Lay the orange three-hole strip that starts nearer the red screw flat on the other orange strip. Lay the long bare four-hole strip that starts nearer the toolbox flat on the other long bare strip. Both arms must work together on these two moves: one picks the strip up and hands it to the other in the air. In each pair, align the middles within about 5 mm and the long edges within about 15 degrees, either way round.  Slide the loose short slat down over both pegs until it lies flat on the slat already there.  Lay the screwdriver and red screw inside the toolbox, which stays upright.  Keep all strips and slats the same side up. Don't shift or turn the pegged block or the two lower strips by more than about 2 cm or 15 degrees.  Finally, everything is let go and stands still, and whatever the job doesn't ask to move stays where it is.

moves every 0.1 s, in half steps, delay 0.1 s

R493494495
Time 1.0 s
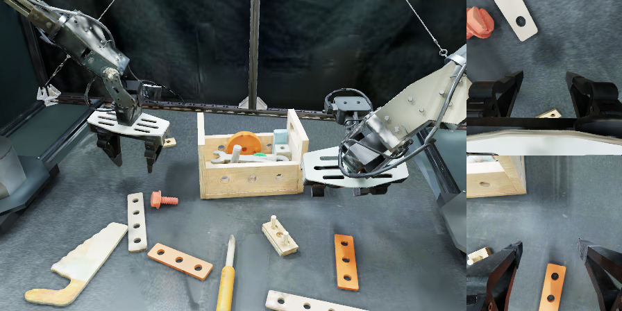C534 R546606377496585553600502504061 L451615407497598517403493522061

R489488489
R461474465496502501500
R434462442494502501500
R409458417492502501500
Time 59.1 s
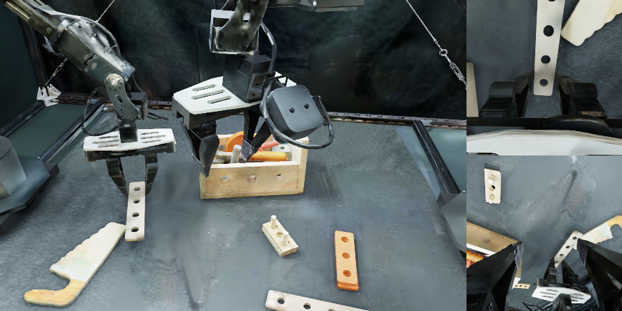C534 R500575350490599504420494440061 L458614386497600499404497473028

R493580477495526489491 L596446445499492494490
R491608475494532485495 L607470436499492496490
R492622467494532483500 L610482433500490498490
R494608471496524486500 L605490438500490498490
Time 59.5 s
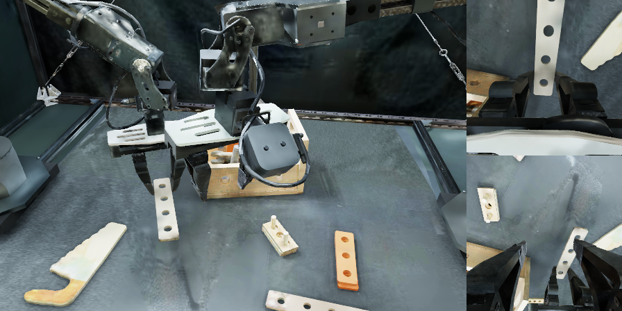C534 R499585348495600502412496452052 L471607378498600499405498468028

R497594476497516490500 L598492443499492496490
R500562484499508494500 L571492459498494496490
R503542490 L547490472
R505524491 L527488488
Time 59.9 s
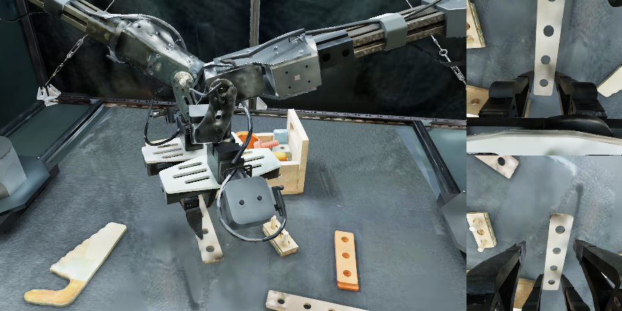C534 R498601345500600501407501463052 L488608368498600499407498463028

R503516492 L515488494
R503510492 L510488497
R503510492 L508486497
R503512492 L508488497
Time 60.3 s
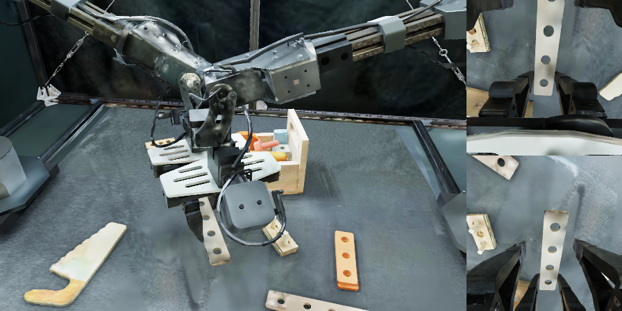C534 R498601345501600501407501464052 L490608367498600499407498462028

R503512492 L506490497
R503510494 L501492496
R501504496 L500494500
L502494500
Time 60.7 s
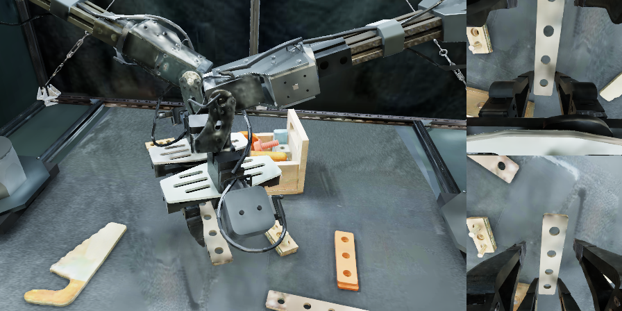C534 R498603344502600501407502464052 L490607366499600499407498462028

L502494502
L500496502
hold
hold
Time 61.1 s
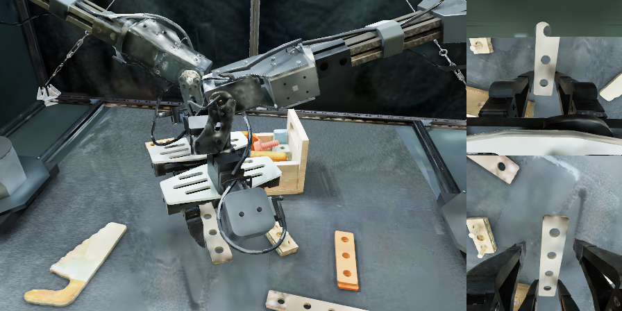C534 R498603344502600501407502464052 L490606366499600499407499462028

hold
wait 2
R492516503498508500500
R485532510498518500500
R487532510498514500500
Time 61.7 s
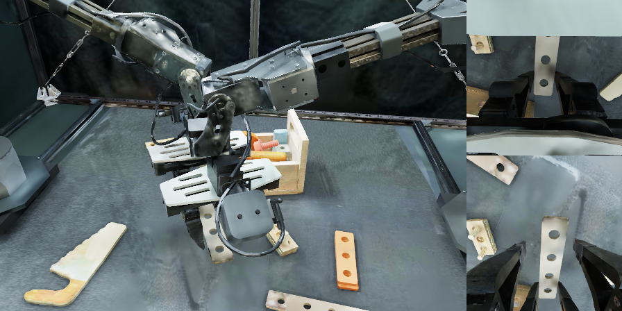C534 R498604344502600501406502465052 L490606366499600499407499462028

R491526507500508500500
R493510507
R497506508
R497498508
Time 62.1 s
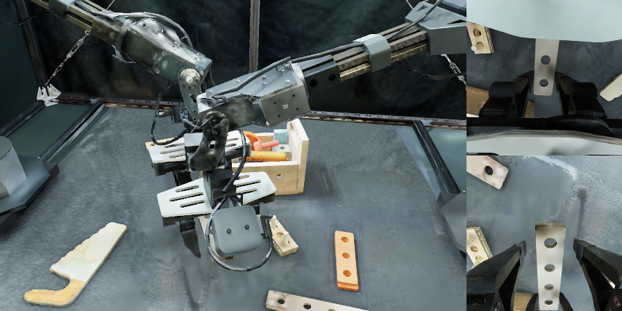C534 R497609344502600501405502470052 L490606366499600499407499462028

R497496506
R497496506
R497494506
R497494506500500502465
R497496506498500502465
R496494502498500502479
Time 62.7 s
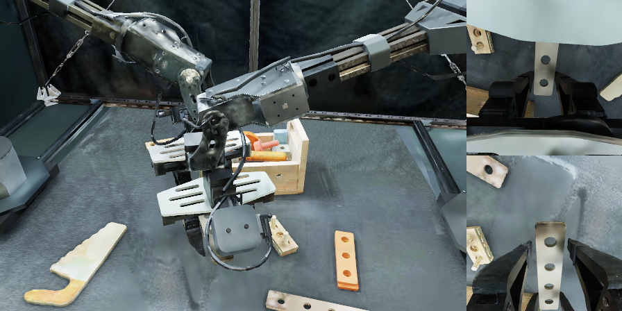C534 R497609344502600501405503470034 L490606366499600499407499462028

R499496504498500500489
R499494504500500500489
R499496504500500500489
R496496502
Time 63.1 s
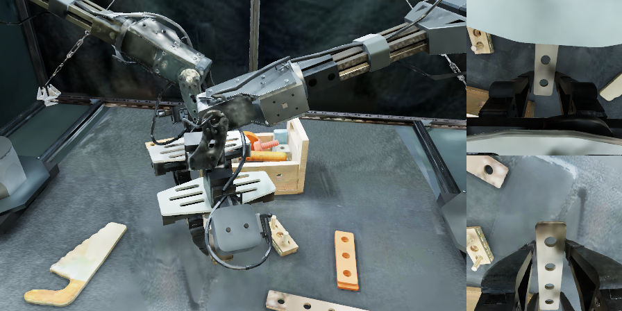C534 R497609344503600500404503470030 L490606366499600499407499462028

R498496502
R497498504 L500500500500500500518
R497498504 L500500500500500500518
L500500500500500500513
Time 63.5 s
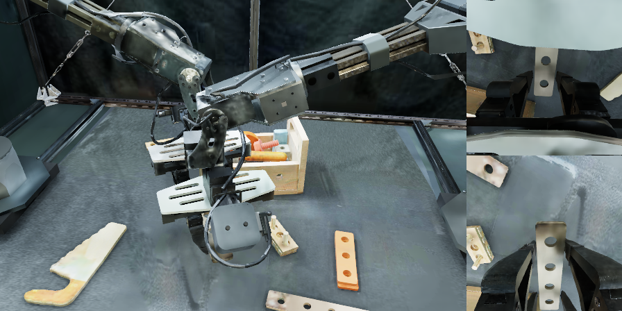C534 R497608345502600500404502471029 L490606366500600499407499462038

R501500496
R503502492
R503502494
R503504494
R506502487500500500490 L500492502
R508502483 L498484502
R520500469498518500490 L495454509
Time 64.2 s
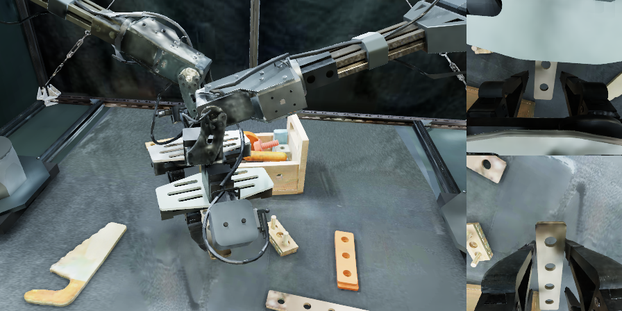C534 R496608345502600501404502471029 L490606366499600499407499462045

R535500459498534498490 L496426515
R545492460498562502490 L497400521500498498500
R556490465498582502490 L499386526
R561490476498594500490 L490394548500484498500
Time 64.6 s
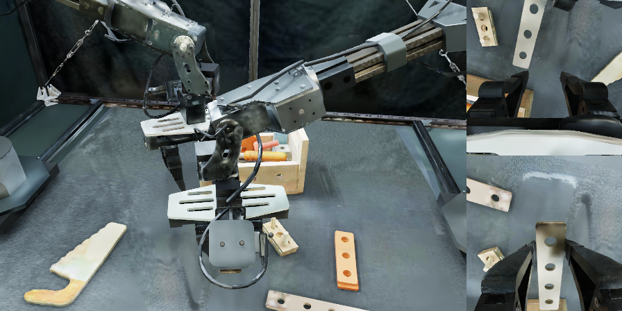C534 R502609340503600500400503499029 L488594368499600499408498462045

R562492482498598500490 L482406565500470498500
R562492484498600502490 L468448597500448498513
R564494482498600502490 L457482620500432500513
R564496480498600502490 L449524634500424502507
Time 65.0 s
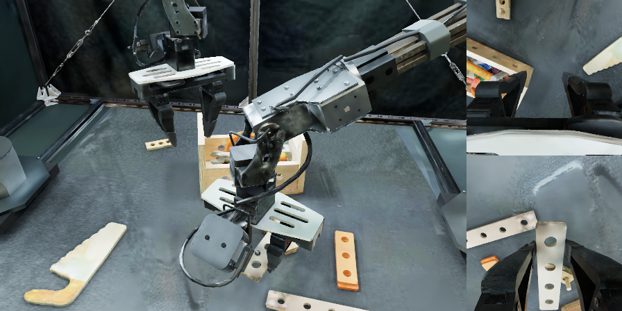C534 R512608337503600500420503560029 L484580380500600498418499443054

R564498482498600500490 L445546634500422502500
R562502484498600500490 L446562630500422500500
R562504484498600500490 L444568626500424502500
R560508484498594500490 L443574624500426502500
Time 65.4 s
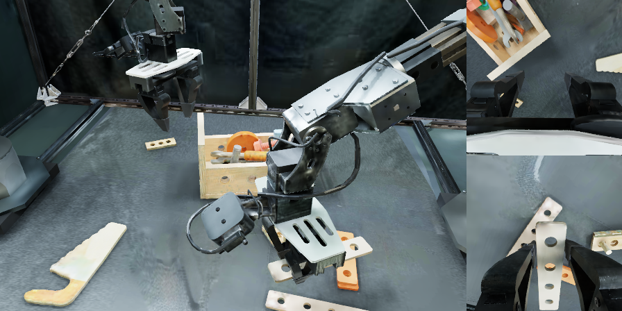C534 R523608334502600499474501596029 L475587403501600499455499411057

R557510485498586500490 L443576624498426502500
R541512489498558500490 L445582622498426502500
R525510493498534500490 L447584620498428502500
R514508498500516500490 L449588607498434502500
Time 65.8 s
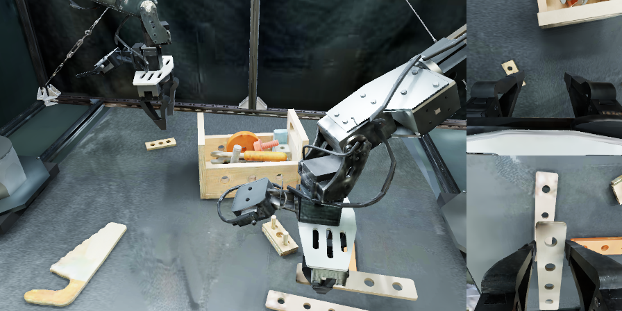C534 R531609332502600499521501598029 L466598425503600499501499400057

R508504499500506500490 L452588595499442504500
R506502497 L466568563497460504500
R504502499 L477550537497478504500
R504502499 L488532514496490502500
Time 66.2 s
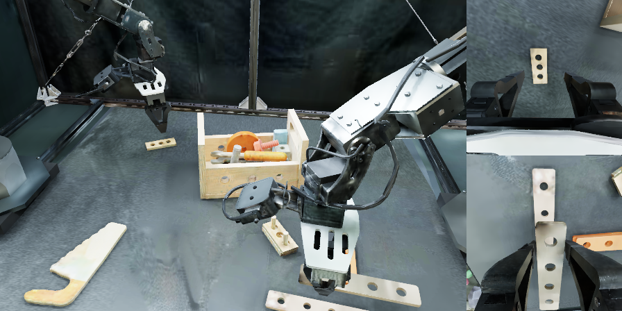C534 R532609332502600498525501597029 L460609441503600500532499405057

R504502499 L490522503496496502500
R504502499 L492518499
L492516499497498504500
L492516499
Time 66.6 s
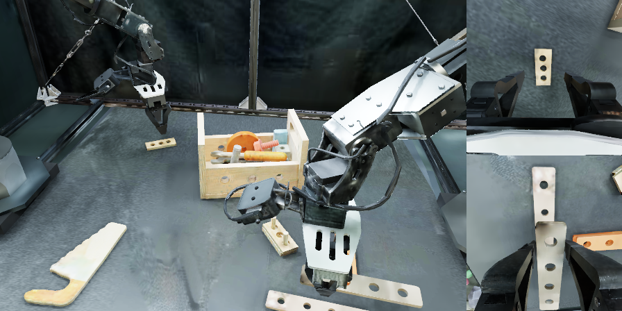C534 R532609332502600498525501597029 L460611442503600500534499406057

L492516499
L494512499
L498506500
L498504500
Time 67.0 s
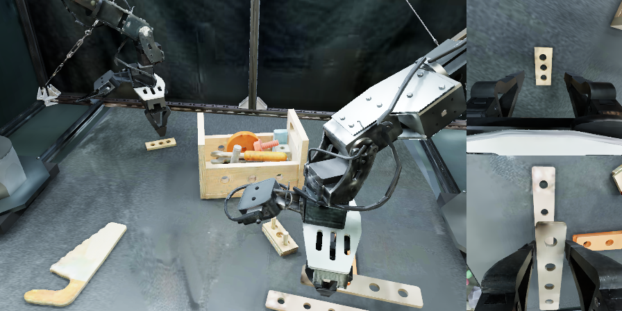C534 R532610332502600498525501597029 L459612442502600499535499406057

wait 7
R490506501
R480510503
R452528506
R431544509
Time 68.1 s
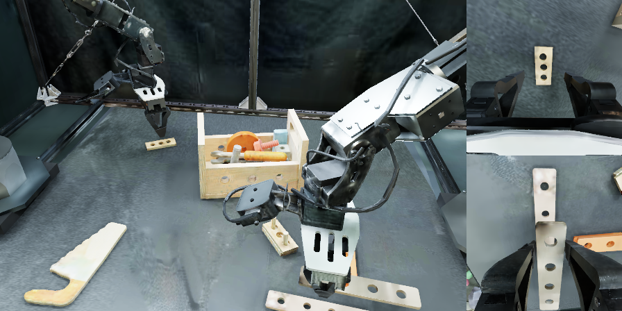C534 R531611331502600498525501597029 L459613442501600499535499406057

R439556514
R455558514
R475546507
R485532506
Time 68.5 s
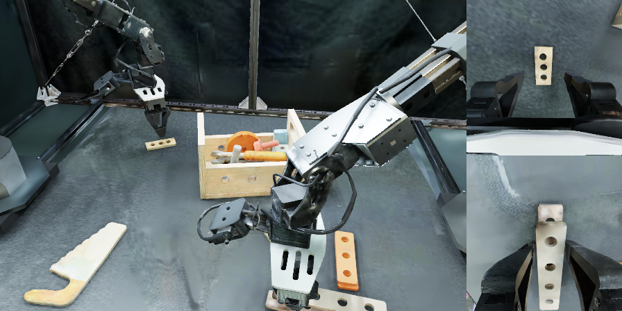C534 R523619332502600498525501597029 L459613442501600499535499406057

R489516507
R491508505
R493504507
R493506507
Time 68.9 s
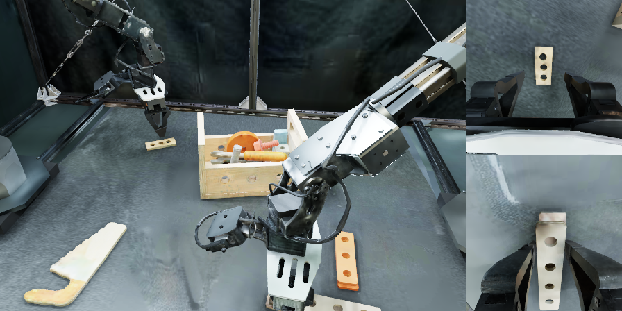C534 R522622332502600498525501597029 L459613442501600499535499406057

R491504507
R493502509
R497504506
R499504504
R499502504
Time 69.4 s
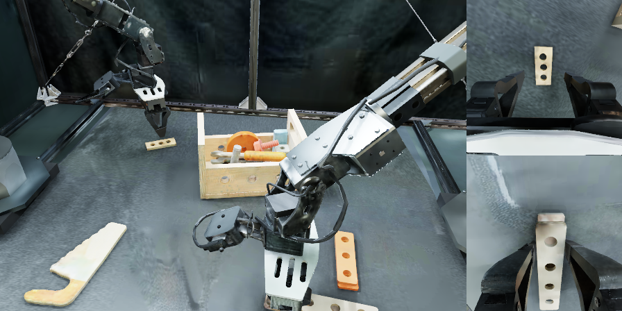C534 R521622333502600498525501597029 L459613442501600499535498406057

hold
R501498496
hold
R501498496
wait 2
R499496496
R499494494
R495494495
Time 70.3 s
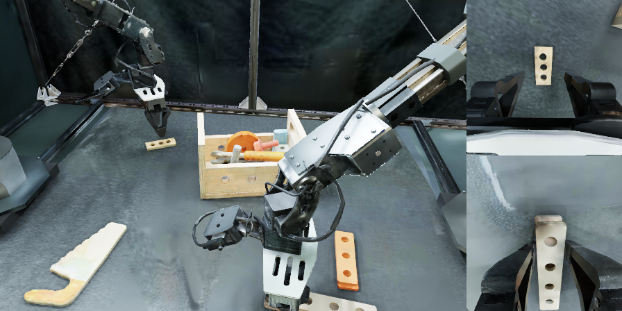C534 R521622333502600498526501597029 L459613442501600499535498406057

R495496495
R498498496
R498498496
R499500496
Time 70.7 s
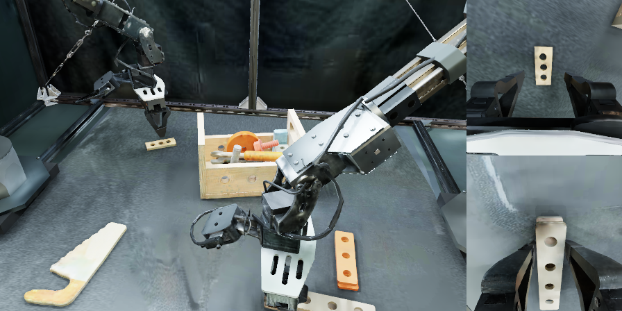C534 R521622333502600498526501597029 L459613442501600499535498406057

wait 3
R499500496500498500516
R500500498500498500516
R500502498502498500511
R502502500
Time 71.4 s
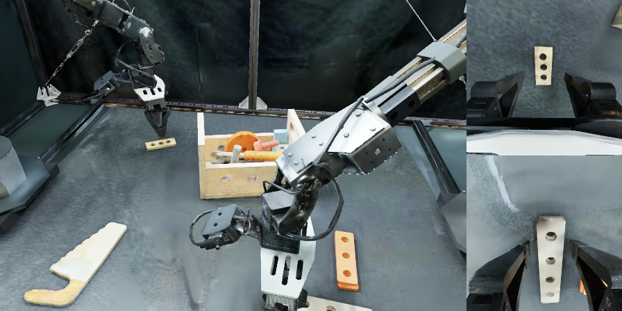C534 R520622333501600498525501597043 L459613442501600499535498406057

hold
hold
hold
R500492502
R502486502
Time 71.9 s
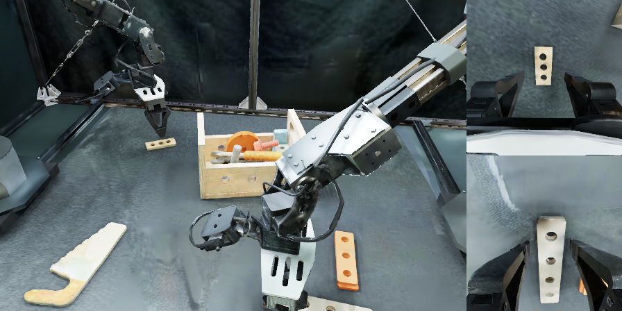C534 R521622333502600499524501597044 L459613442501600499535498406057

R499454506500498502500
R491422511501496504500
R477396539507488511500
R466388565512478517500
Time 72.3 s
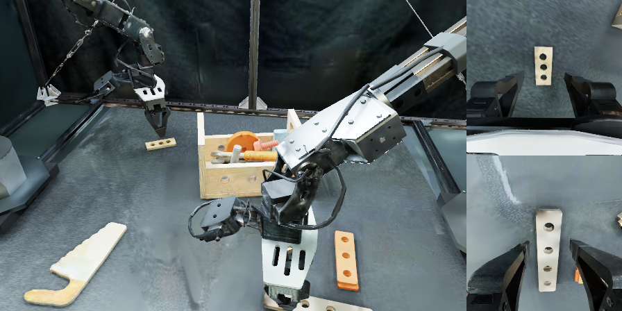C534 R521615334502600500522499598044 L459613442501600499535498406057

R452396599519470520500
R445406618523468521500
R442416628527464521517
R440418631529464522517
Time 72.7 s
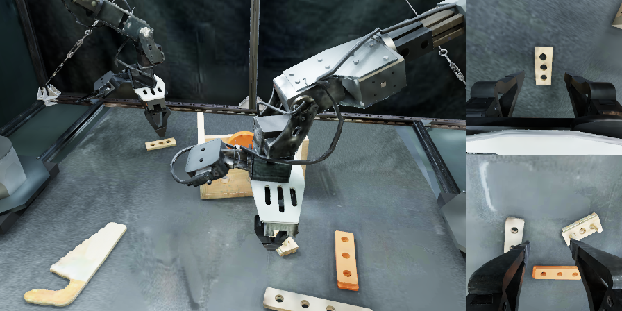C534 R513600349492599510501490599048 L459613442501600499535499406057

R440422633531464520509
R438424633531464520500
R439424635535464518500
R439426637537464517500
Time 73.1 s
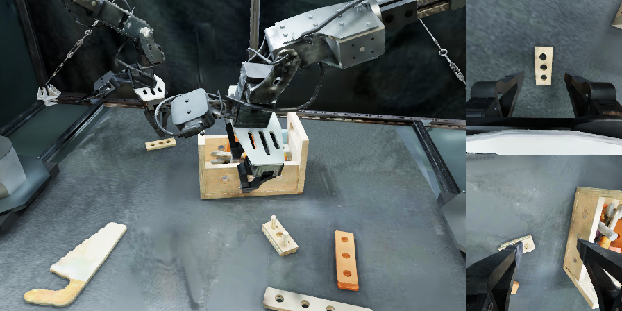C534 R502589371479595524478472593060 L459613442501600499535499406057

R444430626534468516500
R448440616532470514500
R464458583523482509500
R477474555515490506500
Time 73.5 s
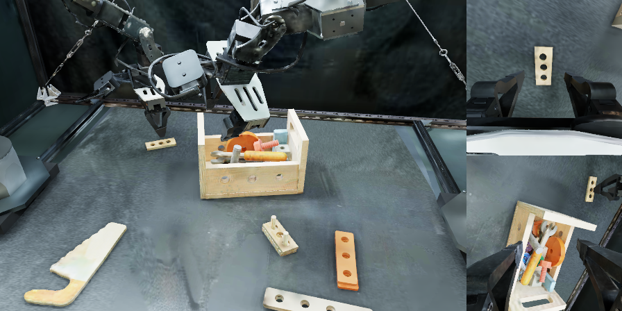C534 R493579391465587535462453579060 L459613442501600499535499406057

R487486528507496505500
R492492515
R498496512
R500496512
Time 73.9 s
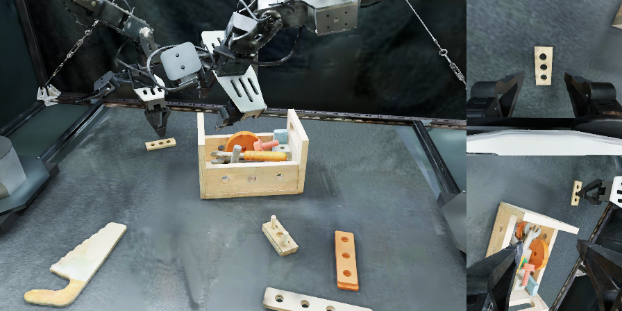C534 R491577395462585537460448576060 L459613442501600499535499406057

R499494510
R499496508
R499496504
R498496502
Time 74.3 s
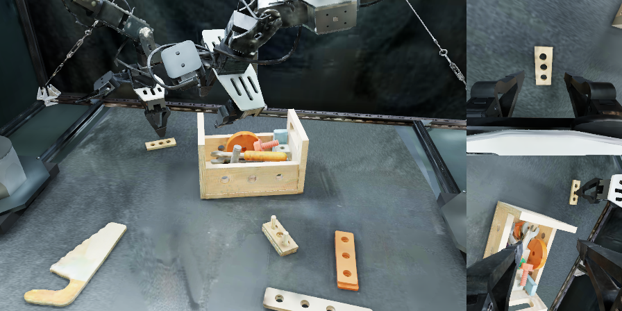C534 R491577396462584538460448576060 L459613442501600499535499406057

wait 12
L498508498
L494518499
L490540497
L490556497500498502500
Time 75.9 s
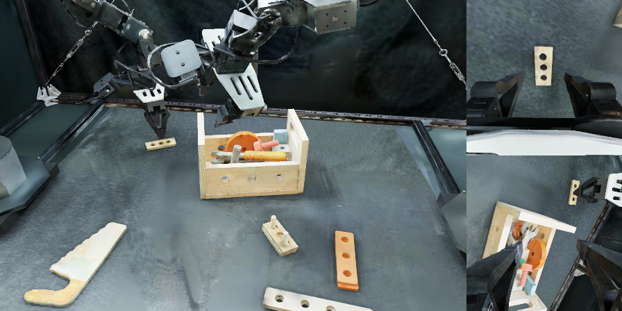C534 R491577396462584538461448576060 L458614441502600499535499407057

L492550499
L494534499
L496522499
L494520497
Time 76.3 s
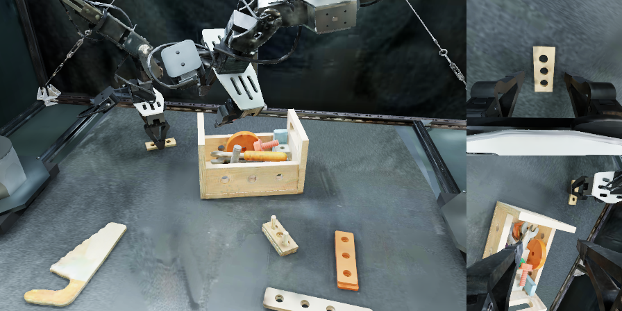C534 R491577396462584538461448576060 L457621441502600500536499407057

L494518497
L493516495
L491516495
L491518495
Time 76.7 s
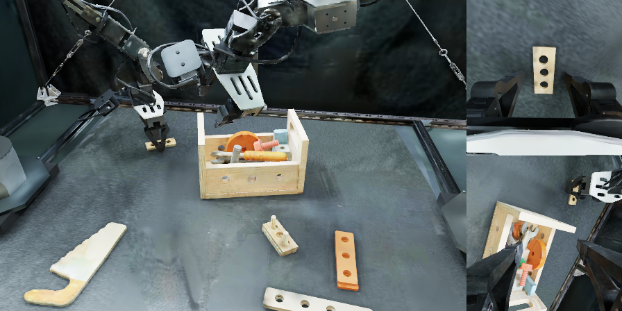C534 R491577396462584538461448576060 L457622441502600500536499407057

L491516495
L491516493
L491514495
L491514495
L491514495
L491516493
L491514495
L491516495
L491516493
L491516493
L491514495
L491516493
L493514495
L491516495
L491514493
L491516493
L491514493
L496508497
L498502500
L498506500497500504460
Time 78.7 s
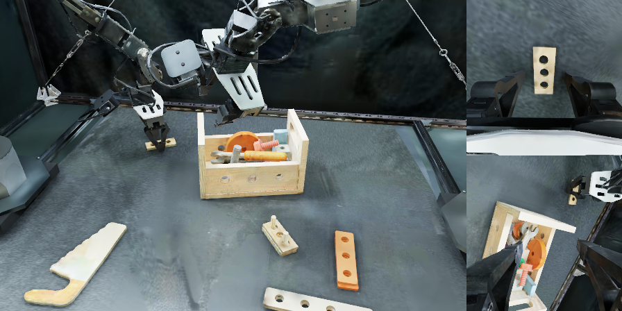C534 R491577396462584538461448576060 L457622441503600500536499407057

L498504500496500502460
L499506496496500502473
L501506492498500502490
L501506494498502502490
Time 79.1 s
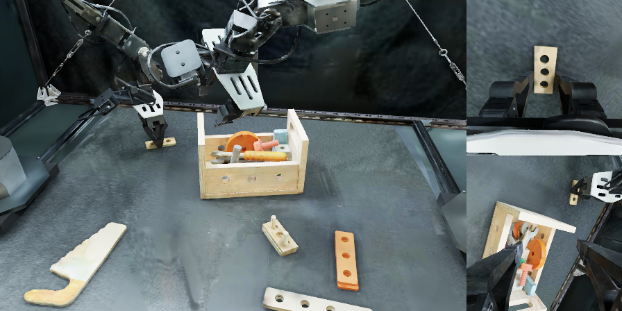C534 R491577396462584538461448576060 L457622442502600500537499407028

L499506494498502502490
R507502495496504502500 L501504496
R515504494491510505500 L501506494
R550516479472532516500 L501498494
R579524468455552524500 L499488494
R604532460441568528500 L499458494
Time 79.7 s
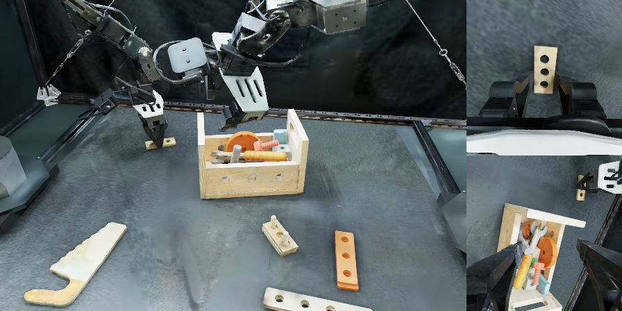C534 R495578393461586534474454585060 L457622442501600499537499407028

R617538457433576529500 L501428496
R621544454431582525500 L508394503
R623546452428584521500 L513378504503502496490
R625548450427584515500 L521370491503508496490
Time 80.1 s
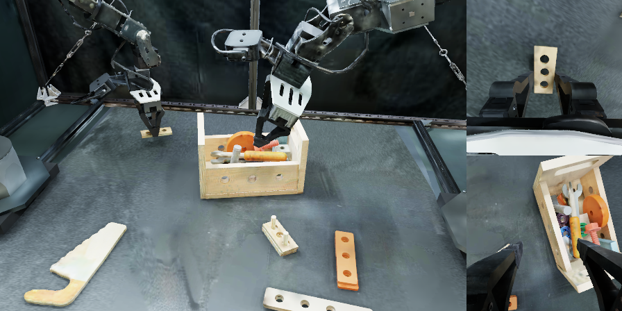C534 R514583386458589519526492596060 L455612441499600497537498407028

R625550452427584513500 L528368480501514494490
R623552450427584509500 L548380453501530494490
R623554450426584505500 L566392435499542494490
R615552453429578499500 L585416410499554492490
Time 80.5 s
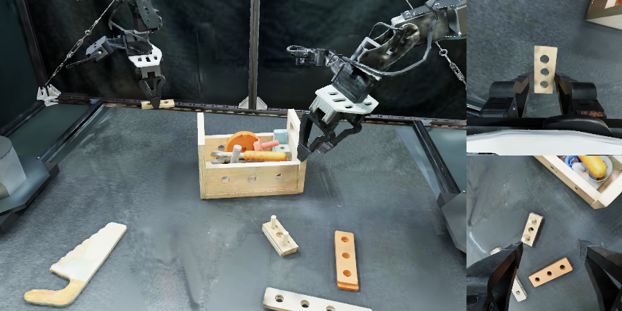C534 R535589377455589503570534564060 L460592436499600497527497404028

R605548456435572496500 L594432397499560490490
R579540468453550494500 L601452392499564490490
R553534477469532492500 L603468390497566492490
R530528486483514492500 L603480390497566492490
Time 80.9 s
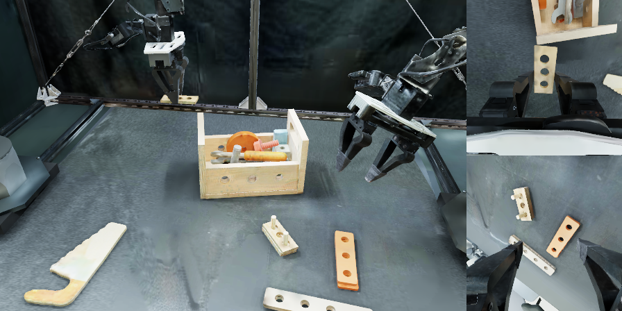C534 R550593371452587491585549518060 L476583418501600494490494401028

R517524492491506493500 L603488388497564490490
R512520496495502493500 L600498386496564488490
R512522496497502492500 L601502388496564488490
R512520496497502492500 L601512388498564488490
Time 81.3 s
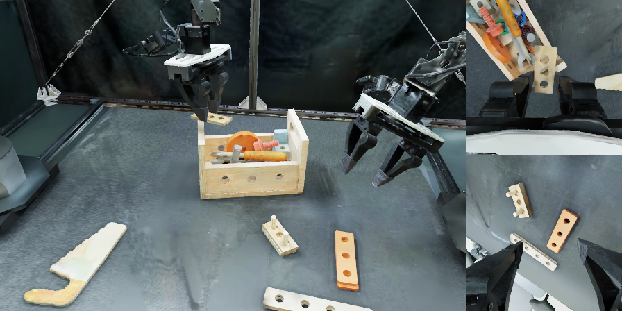C534 R552594370452587489586549513060 L493583399502600490451492413028

R512520496497500492500 L599520390498562488490
R508516497497500494500 L595532393498560486490
R506512499 L593540395498558484490
R504508499 L583560411498550486490
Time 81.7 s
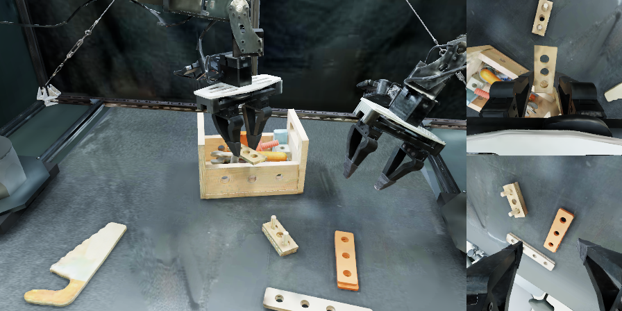C534 R553595369454588488587547512060 L509591380502599488422494438028

L573572422498542486490
L552570447498528488490
L536562467498518488490
L524532483499508490490
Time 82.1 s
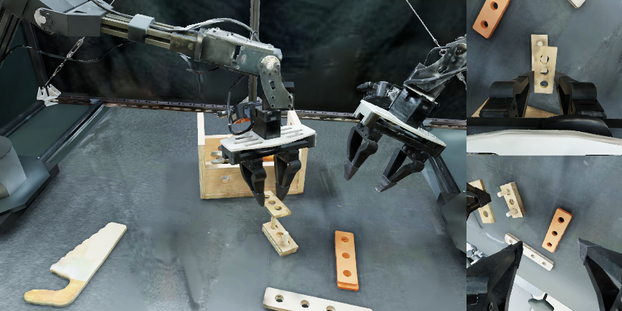C534 R553596369454588488588547511060 L518607368503599486409496458028

L515510490499504492490
L507496493
L505490495
L505484495
